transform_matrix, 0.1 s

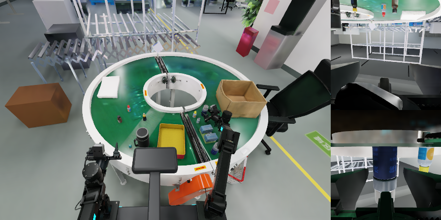R 663 -365 45, 80 58 -17, -58 81 0, 61. L 266 267 200, 100 1 -5, -1 100 -2, 82. Camera -124 -8 870, 69 -3 -72, -1 -100 3
right matrix: -0.136 -0.585 0.800 0.663 -0.098 0.811 0.576 -0.365 -0.986 0.000 -0.168 0.045; gripper: 0.061
left matrix: -0.053 -0.011 0.999 0.266 -0.016 1.000 0.010 0.267 -0.998 -0.016 -0.054 0.200; gripper: 0.082

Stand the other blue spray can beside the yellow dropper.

right matrix: -0.136 -0.582 0.801 0.663 -0.099 0.813 0.574 -0.366 -0.986 -0.001 -0.168 0.047
left matrix: -0.052 -0.011 0.999 0.266 -0.015 1.000 0.010 0.267 -0.999 -0.014 -0.052 0.200; gripper: 0.083
